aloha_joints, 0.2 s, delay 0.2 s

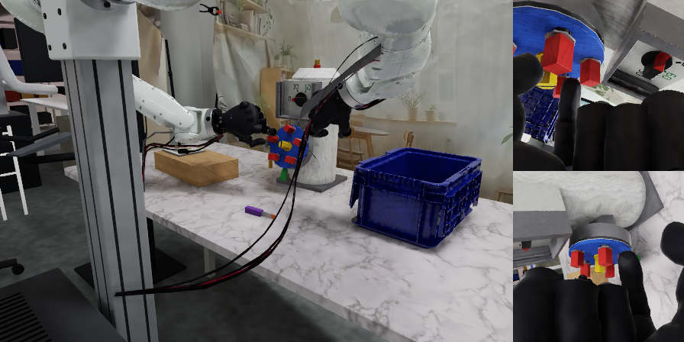R joints -19 -24 -2 -90 -116 -8 -52, 481 -203 207, 57 4 -82, 5 -100 -1, 27, tips -16 -138 197, -5 -168 191, -30 -138 94, -13 -136 83, 2 -128 80. L joints 39 -47 5 -88 93 32 27, 478 9 169, 70 -29 -65, 26 -75 61, 26, tips -33 150 185, -22 173 181, -29 139 86, -18 136 76, 1 130 70. Camera -291 -662 371, 70 65 -29, 68 -73 0
[0.676, -0.816, 0.092, -1.536, 1.624, 0.554, 0.480, 0.28, -0.033, 0.150, 0.185, -0.022, 0.173, 0.181, -0.029, 0.139, 0.086, -0.018, 0.136, 0.076, 0.001, 0.130, 0.070, -0.330, -0.427, -0.027, -1.579, -2.020, -0.148, -0.913, 0.30, -0.016, -0.138, 0.197, -0.005, -0.168, 0.191, -0.030, -0.138, 0.094, -0.013, -0.136, 0.083, 0.002, -0.128, 0.080]

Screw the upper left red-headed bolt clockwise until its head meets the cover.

[0.690, -0.860, 0.075, -1.452, 1.592, 0.569, 0.535, 0.00, -0.028, 0.154, 0.183, -0.018, 0.166, 0.177, -0.029, 0.139, 0.086, -0.018, 0.136, 0.076, 0.001, 0.130, 0.070, -0.330, -0.427, -0.027, -1.579, -2.020, -0.148, -0.913, 0.33, -0.016, -0.138, 0.197, -0.005, -0.168, 0.190, -0.030, -0.138, 0.094, -0.013, -0.136, 0.083, 0.002, -0.128, 0.080]
